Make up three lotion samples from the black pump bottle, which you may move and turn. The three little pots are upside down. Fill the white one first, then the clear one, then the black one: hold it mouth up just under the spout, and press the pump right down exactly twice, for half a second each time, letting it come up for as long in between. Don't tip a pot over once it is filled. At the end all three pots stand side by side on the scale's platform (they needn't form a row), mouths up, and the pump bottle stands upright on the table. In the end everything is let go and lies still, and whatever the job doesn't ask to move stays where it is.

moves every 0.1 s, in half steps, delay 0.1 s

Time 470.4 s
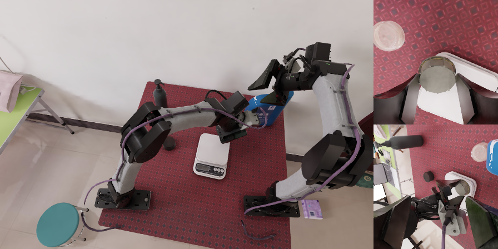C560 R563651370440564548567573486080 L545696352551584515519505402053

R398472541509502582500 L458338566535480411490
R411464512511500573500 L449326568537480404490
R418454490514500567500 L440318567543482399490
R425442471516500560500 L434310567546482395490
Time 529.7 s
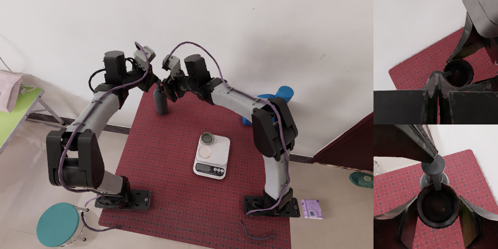C560 R481671389419540543547500588055 L475656393564534569573501432000

L460444435501484504540
R509500496 L451434410501478506540
R519498494 L451436400502474508540
R542498477502498500490 L460454414497478507540
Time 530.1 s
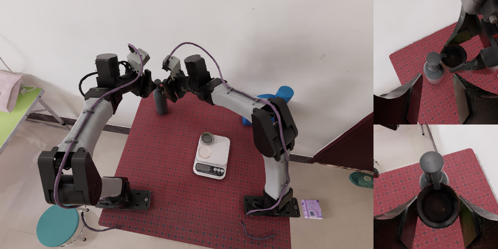C560 R482672389419541543547500588055 L469652384558538572578500438054

R567496460 L468472433495480505525
R600502432500494500490 L480490463495486503506
R611478422509490506490 L488492480498490500500
R612456409519486512490 L492486491502494500500
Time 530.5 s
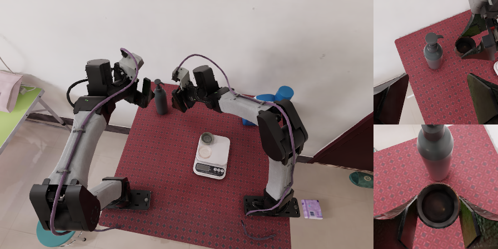C560 R498684379424550540550506587055 L464650374550543575583501444087

R607450404526482515490 L495478495506496499500
R604460399526480515490 L498474498510496498500
R607474396523478514490 L498470500510496498500
R603488397522478510490 L498472500510498498500
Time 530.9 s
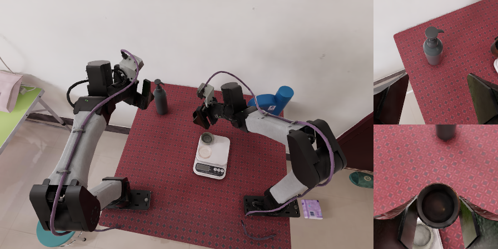C560 R517685364422548540548506587055 L464650373549545575583500445087

R599496398520476510490 L500476502510498498500
R576502415520476508490 L501482504508498498500
R558512425516476507490 L501486506
R528514445511476506490 L502490508
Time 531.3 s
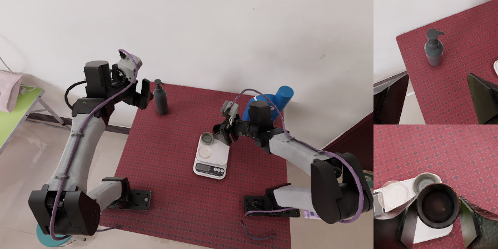C560 R535689350420544540546503589055 L464648372549543576584501446087

R510514459509480504490 L502492508
R495498476509482504490 L501494506
R493488485509486504490 L501496504
R493480493511488506490
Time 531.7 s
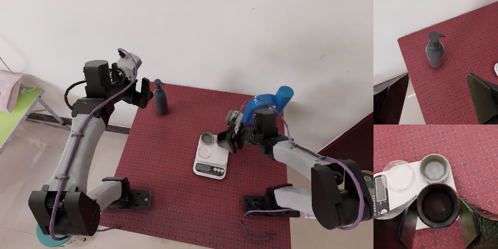C560 R538693345418544537542503591055 L464647373548541577584502446087

R493480493509490506490
R493482493509490506490
R493482493509490504490
R495482495509492504490
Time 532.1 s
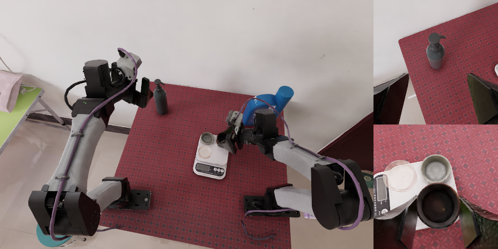C560 R538693344417543535540502592055 L464647373548540578584502446087

R496484499507494503490
R498490498
hold
hold
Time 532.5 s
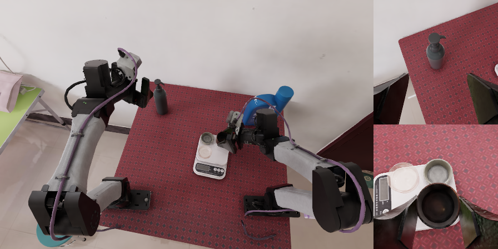C560 R537691344415540534537500593055 L464647373548540578584502446087

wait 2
R500508502
R502516502
R502534502
R503550504
R500558502
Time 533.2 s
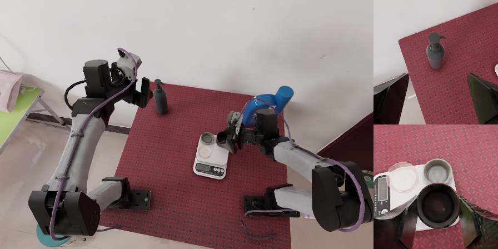C560 R538694344415541534537500593055 L464647373548540578584502446087

R501550504
R500528508506502501490
R498514509506502501490
R498506509
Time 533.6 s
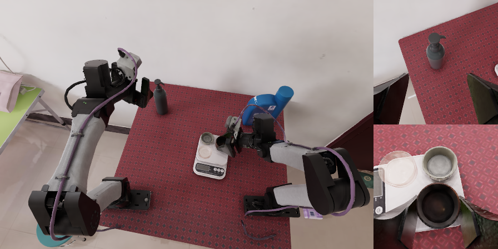C560 R538699343415541534537501593055 L464647373548540578584502446087

R499508506
R500510502
R500512500
R500512500498500500515
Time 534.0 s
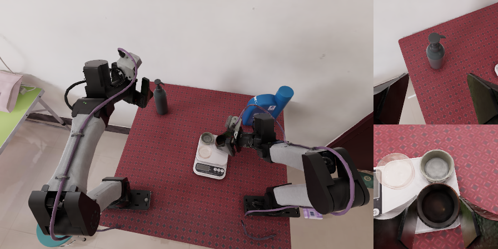C560 R538699344415540535537498593055 L464647373548541578584502446087

R502510500498502500515
R502506500498502500513
hold
hold
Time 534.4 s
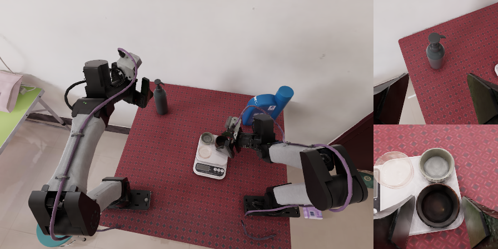C560 R538700345415539535537498593069 L464647373548541578584502446087

hold
R502502498
R502496498
R504490497
R507472496
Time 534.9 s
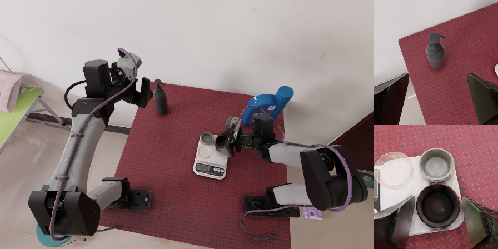C560 R537700345415539535537499593069 L464647373548541578584502446087

R511454494
R520430490
R528416486
R537414474
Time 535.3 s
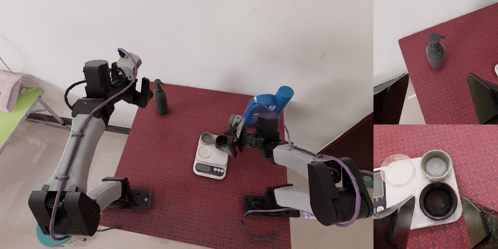C560 R540694344416539537540499592069 L464647373548541578584502446087

R543420459495492497500
R541432453491490498500
R535440452491488498500
R523452461492488500518
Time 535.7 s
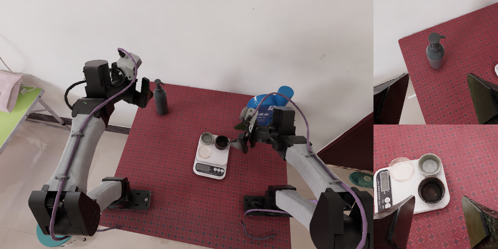C560 R548681343417539540542497591069 L464647373548541578584502446087

R510456471494488501518
R501466477496488503511
R496474482498490502500
R495484485498492502500
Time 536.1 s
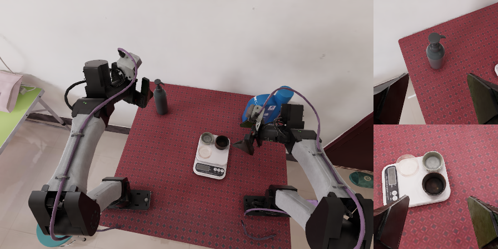C560 R551677341417541537540499591086 L464647373548541578584502446087

R495486487498494502500
R496484491500494502500
R494482493500494502500
R497484495502494502500
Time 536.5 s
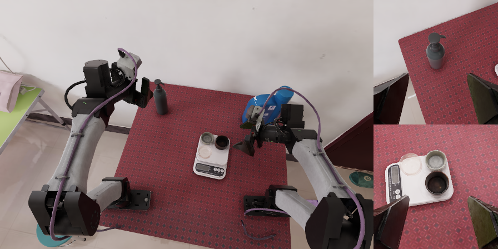C560 R551677340416541536539500592086 L464647373548541578584502446087

R497488496
R499496496
hold
hold
